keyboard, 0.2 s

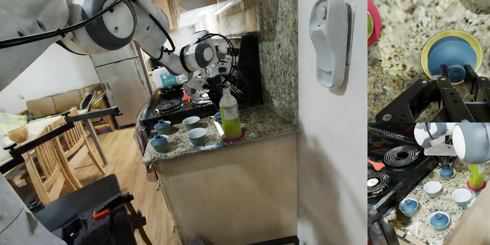R 100 334 854, 9 100 4, -40 0 92, 27. Camera 393, -9 38 92, 97 23 0

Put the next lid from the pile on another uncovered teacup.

> a11 r20 s14 x27
